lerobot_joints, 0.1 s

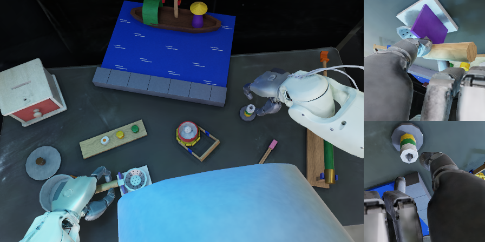R joints 66 -57 12 96 -115 25 -8, 477 -212 87, 0 0 -100, -98 -19 0, 35, tips -44 -74 199, -40 -115 198, -20 -77 98, -1 -80 91, 17 -86 81. L joints -42 -41 102 132 -129 14 -13, 281 230 74, 17 -39 -91, 95 32 3, 16, tips -43 86 193, -42 110 193, -20 75 101, 1 78 94, 18 84 83. Camera 173 44 791, 36 -4 -93, -11 -99 0
{"right_j1.pos": 65.6, "right_j2.pos": -57.2, "right_j3.pos": 12.5, "right_j4.pos": 95.8, "right_j5.pos": -115.4, "right_j6.pos": 24.9, "right_j7.pos": -8.1, "right_grip.pos": 36, "right_thumb_x.pos": -43.6, "right_thumb_y.pos": -73.9, "right_thumb_z.pos": 199.4, "right_index_x.pos": -40.1, "right_index_y.pos": -115.4, "right_index_z.pos": 198.3, "right_middle_x.pos": -20.2, "right_middle_y.pos": -76.9, "right_middle_z.pos": 98.3, "right_ring_x.pos": -0.6, "right_ring_y.pos": -80.0, "right_ring_z.pos": 91.4, "right_little_x.pos": 16.8, "right_little_y.pos": -86.3, "right_little_z.pos": 80.9, "left_j1.pos": -42.0, "left_j2.pos": -41.4, "left_j3.pos": 101.7, "left_j4.pos": 131.8, "left_j5.pos": -129.4, "left_j6.pos": 14.2, "left_j7.pos": -12.8, "left_grip.pos": 16, "left_thumb_x.pos": -42.7, "left_thumb_y.pos": 85.8, "left_thumb_z.pos": 192.9, "left_index_x.pos": -42.3, "left_index_y.pos": 110.0, "left_index_z.pos": 193.4, "left_middle_x.pos": -20.3, "left_middle_y.pos": 75.3, "left_middle_z.pos": 100.6, "left_ring_x.pos": 0.5, "left_ring_y.pos": 77.8, "left_ring_z.pos": 94.5, "left_little_x.pos": 18.3, "left_little_y.pos": 83.9, "left_little_z.pos": 82.9}

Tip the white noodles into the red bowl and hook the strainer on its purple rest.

{"right_j1.pos": 65.6, "right_j2.pos": -57.2, "right_j3.pos": 12.5, "right_j4.pos": 95.8, "right_j5.pos": -115.4, "right_j6.pos": 24.9, "right_j7.pos": -8.1, "right_grip.pos": 38, "right_thumb_x.pos": -43.5, "right_thumb_y.pos": -74.3, "right_thumb_z.pos": 199.3, "right_index_x.pos": -39.9, "right_index_y.pos": -114.9, "right_index_z.pos": 198.1, "right_middle_x.pos": -20.3, "right_middle_y.pos": -76.9, "right_middle_z.pos": 98.3, "right_ring_x.pos": -0.6, "right_ring_y.pos": -80.0, "right_ring_z.pos": 91.3, "right_little_x.pos": 16.8, "right_little_y.pos": -86.3, "right_little_z.pos": 80.9, "left_j1.pos": -42.0, "left_j2.pos": -41.4, "left_j3.pos": 101.4, "left_j4.pos": 131.5, "left_j5.pos": -129.7, "left_j6.pos": 13.7, "left_j7.pos": -12.6, "left_grip.pos": 0, "left_thumb_x.pos": -42.7, "left_thumb_y.pos": 85.8, "left_thumb_z.pos": 193.0, "left_index_x.pos": -42.3, "left_index_y.pos": 110.0, "left_index_z.pos": 193.4, "left_middle_x.pos": -20.3, "left_middle_y.pos": 75.3, "left_middle_z.pos": 100.6, "left_ring_x.pos": 0.5, "left_ring_y.pos": 77.8, "left_ring_z.pos": 94.4, "left_little_x.pos": 18.3, "left_little_y.pos": 83.9, "left_little_z.pos": 82.9}
